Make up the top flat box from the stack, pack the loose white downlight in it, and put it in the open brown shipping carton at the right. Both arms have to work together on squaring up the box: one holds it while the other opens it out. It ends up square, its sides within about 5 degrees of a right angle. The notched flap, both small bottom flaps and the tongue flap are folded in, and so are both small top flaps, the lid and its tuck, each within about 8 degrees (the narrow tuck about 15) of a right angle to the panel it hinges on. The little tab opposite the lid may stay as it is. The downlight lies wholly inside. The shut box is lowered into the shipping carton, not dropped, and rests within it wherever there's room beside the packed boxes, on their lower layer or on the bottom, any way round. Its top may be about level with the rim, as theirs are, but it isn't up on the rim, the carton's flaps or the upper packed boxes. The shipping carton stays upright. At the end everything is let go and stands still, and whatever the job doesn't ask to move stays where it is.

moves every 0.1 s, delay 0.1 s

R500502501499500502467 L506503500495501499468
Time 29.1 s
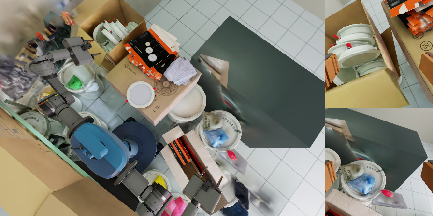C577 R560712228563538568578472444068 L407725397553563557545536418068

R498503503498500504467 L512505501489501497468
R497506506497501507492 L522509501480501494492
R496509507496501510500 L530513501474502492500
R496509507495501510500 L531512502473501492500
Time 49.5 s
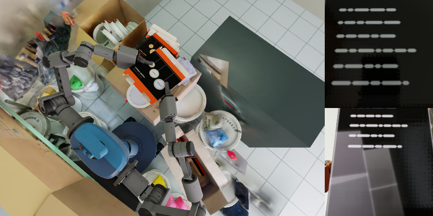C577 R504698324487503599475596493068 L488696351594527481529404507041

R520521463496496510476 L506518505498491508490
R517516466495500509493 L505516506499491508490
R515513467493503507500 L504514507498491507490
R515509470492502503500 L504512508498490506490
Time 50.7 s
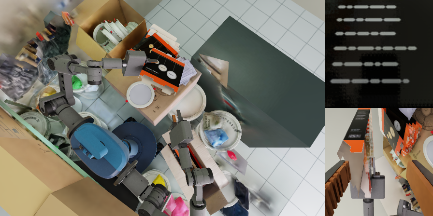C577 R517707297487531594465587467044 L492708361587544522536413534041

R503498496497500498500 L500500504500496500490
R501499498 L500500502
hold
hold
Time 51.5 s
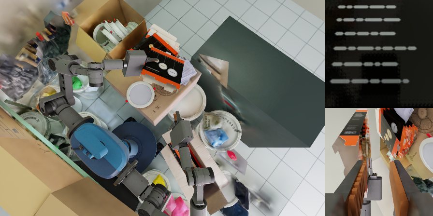C577 R516709300486532594466588465003 L492708362586544525534413536041

R477502534
R474498538
R475497540
R489500534
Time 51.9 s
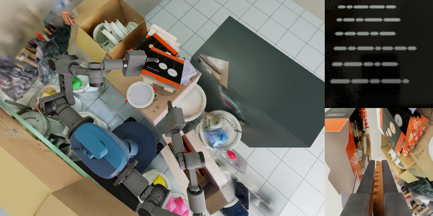C577 R506709317486531594465587466000 L492708362586544525534413536041

R502503527
R501490516
R495477508
R498480510
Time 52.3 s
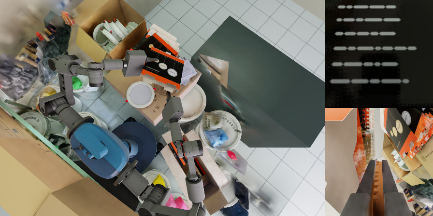C577 R507706324486532594466587466000 L492708362586544525534413536041

R502487514
R503494514
R503500514
R503499512
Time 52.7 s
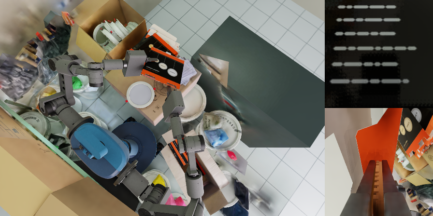C577 R508701330486532594466588466000 L492708362586544525534413536041

R503498510
R502499505
hold
R500499481
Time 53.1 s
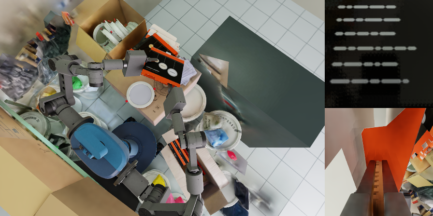C577 R509700333486532594466588466000 L492708362586544525534413536041

R501498461
R517501463
R532504471
R536508483
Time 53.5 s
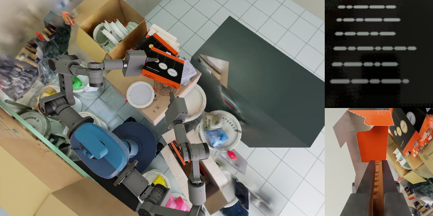C577 R515701318486532594467588465000 L492708362586544525534413536041

R536511494
R520511508
R503509519
R487502515
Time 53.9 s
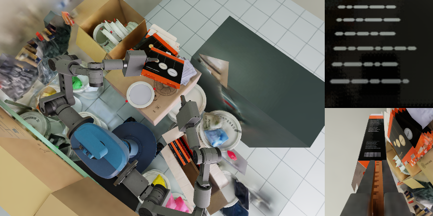C577 R523706320486532594466587465000 L492708362586544525534413536041

R478496508
R480496510
R485500514
R485500514
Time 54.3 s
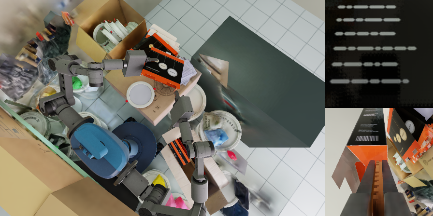C577 R516705325486532594466587465000 L492708362586544525534413536041

R483499513
R489501511
R496502509
R499501505
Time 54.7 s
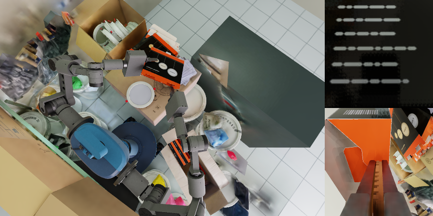C577 R511705330486532594466587465000 L492708362586544525534413536041

hold
hold
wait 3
R483490491
R466480482
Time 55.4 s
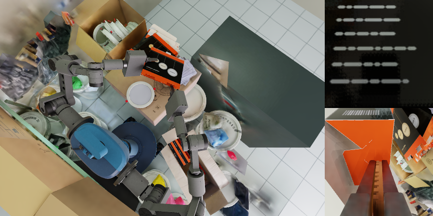C577 R509703329486532594465587466000 L492708362586544525534413536041

R467482489
R473488498
R474490501
R473490501
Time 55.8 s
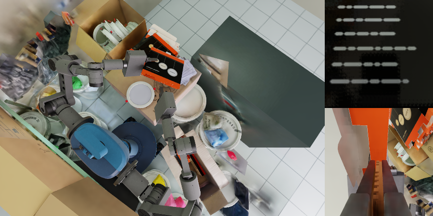C577 R495697327486531594466587465000 L492708362586544525534413536041

R473492503
R474493505
R474493506
R474492506
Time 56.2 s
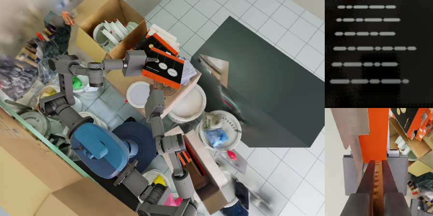C577 R484693329486531594466587466000 L492708362586544525534413536041

R463490510
R453488514
R459493515
R468497516
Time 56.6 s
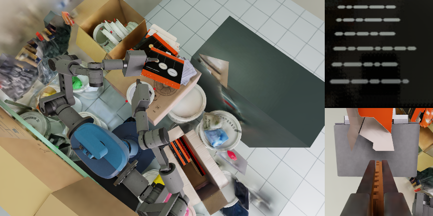C577 R468688334486531594466588466000 L492708362586544525534413536041

R492504514
R512511512
R522509501
R524506491
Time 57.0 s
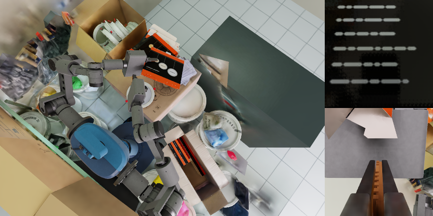C577 R469691338486532594466587465000 L492708362586544525534413536041

R523506496
R519508503
R513508507
R509507509
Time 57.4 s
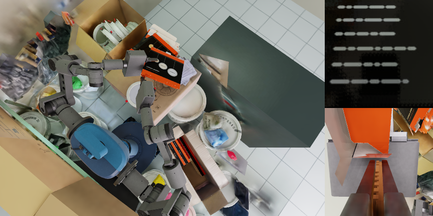C577 R477694338486532594466587465000 L492708362586544525534413536041

R505506508
R502505507
R501502504
hold
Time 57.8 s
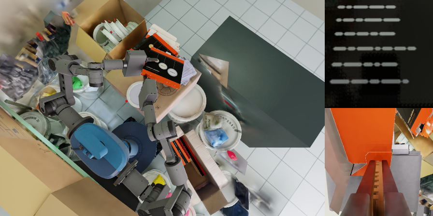C577 R479696341486532594466587465000 L492708362586544525534413536041

R510491483
R519483465
R532478471
R539478482
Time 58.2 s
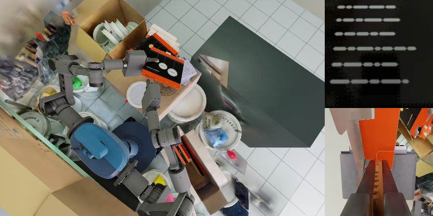C577 R485692332486532594467588465000 L492708362586544525534413536041

R535483495
R529488506
R523502511
R518515514
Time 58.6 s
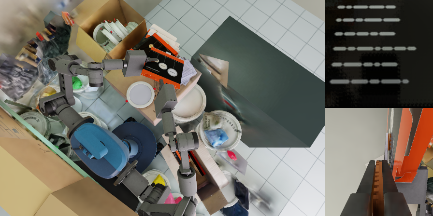C577 R500686332486532594466588466000 L492708362586544525534413536041

R500517504
R483515492
R486515495
R493516502
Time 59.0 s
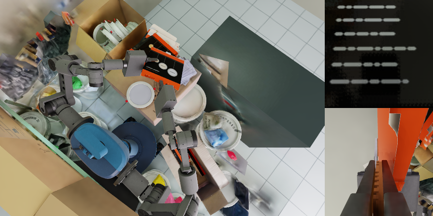C577 R497693332486532594466587465000 L492708362586544525535413536041

R497514506
R500511508
R499511507
R499511506
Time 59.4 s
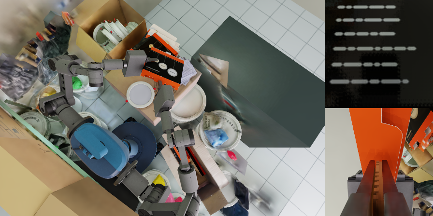C577 R497698335486532594466587466000 L492708362586544525535413536041

R499506503
hold
hold
hold
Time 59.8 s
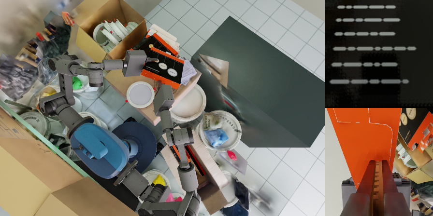C577 R496700336486532594466587465000 L492708362586545525535413536041

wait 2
R501498496
R502496493
R504493488
R505492483
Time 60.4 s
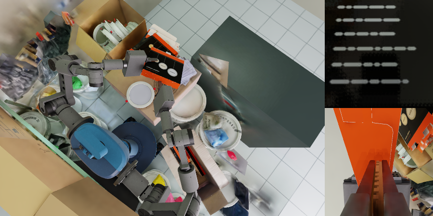C577 R497699333486532594466588465000 L492708362586545525535413536041

R506490481 L500500497505504502490
R506490482 L500500494510509504490
R505491482 L499499489517515505490
R505491482 L499499485523521507490
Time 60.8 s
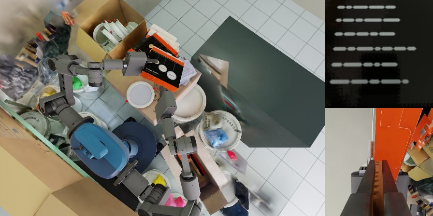C577 R499695325486532594466588465000 L492708359587545520543411514041

R506491481500500500540 L499498483525523506490
R506491481500500500540 L498496483525522504490
R506492481500500500521 L497495483525522503490
R506493480 L498495482525523502490
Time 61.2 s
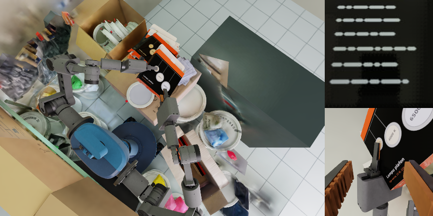C577 R501691317486532594466587465042 L491707352588547507546420462041

R506494480 L498493482525523500490
R506493480 L497492482525522499490
R506493480 L496491482525522497490
R506494480 L496490482525522496490
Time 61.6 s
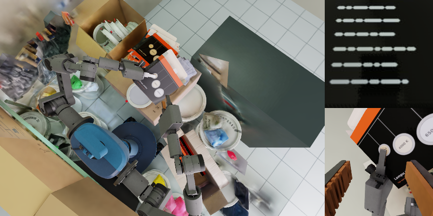C577 R504689308486532594466587465043 L490703344589545494522444420041

R507494480 L496490483525521494490
R507494481 L496491483525521493490
R511496485501499501500 L496497485525520492490
R515498488502498501500 L497503487524519491490
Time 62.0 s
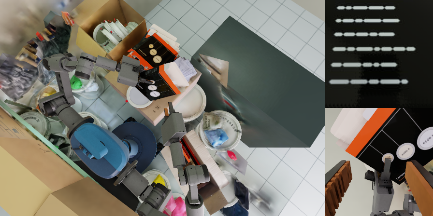C577 R506686301486531594466588465043 L488700337590541483492476403041

R516499489 L496504488524518490490
R516499489501498501500 L496504488524517489490
R515499489502498501500 L496504488525517488490
R515499489502498502500 L495504489525516487490
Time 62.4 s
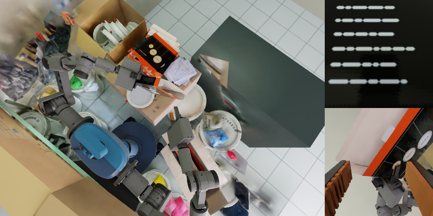C577 R514686295482529594467588467043 L487701331589534470461524411041

R515499489 L495503490524515486490
R516499488502498501500 L494502490524514485490
R515499488503498501500 L494502490525513484490
R514500488503499501500 L494502491525513483490
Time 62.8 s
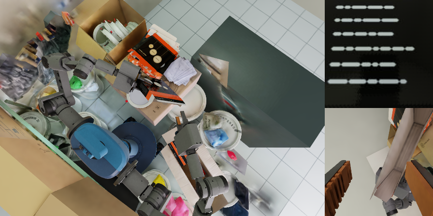C577 R520686290479525594466589469043 L484702326589526462455565440041

R513500489 L494501493521510485490
R512499490502499501500 L494501494518508486490
R508500493 L496501496513506490490
R505500496 L498500498508503494490
